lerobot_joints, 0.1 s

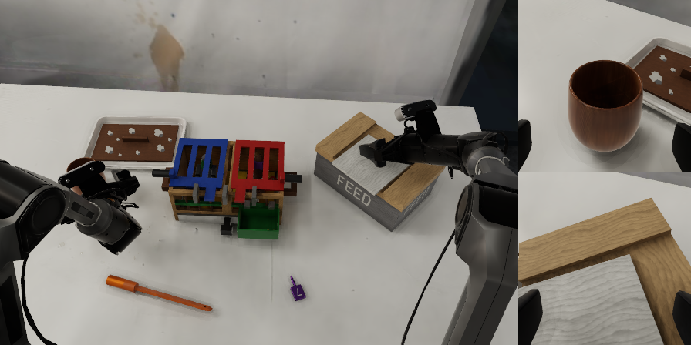R joints -22 120 -82 69 47 -88, 513 -278 129, 59 54 -60, 54 -82 -21, 92. L joints -26 111 -38 -72 -56 20, 388 327 82, 70 57 -42, 63 -78 0, 99. Camera -152 -69 821, 63 5 -77, 8 -100 0
{"right_j1.pos": -21.8, "right_j2.pos": 120.1, "right_j3.pos": -82.0, "right_j4.pos": 68.6, "right_j5.pos": 47.2, "right_j6.pos": -88.2, "right_grip.pos": 93, "left_j1.pos": -26.2, "left_j2.pos": 111.1, "left_j3.pos": -37.9, "left_j4.pos": -72.0, "left_j5.pos": -56.0, "left_j6.pos": 19.6, "left_grip.pos": 99}

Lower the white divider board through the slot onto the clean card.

{"right_j1.pos": -21.6, "right_j2.pos": 120.1, "right_j3.pos": -82.8, "right_j4.pos": 70.1, "right_j5.pos": 48.1, "right_j6.pos": -89.2, "right_grip.pos": 92, "left_j1.pos": -26.2, "left_j2.pos": 111.1, "left_j3.pos": -37.9, "left_j4.pos": -72.0, "left_j5.pos": -56.0, "left_j6.pos": 19.6, "left_grip.pos": 100}
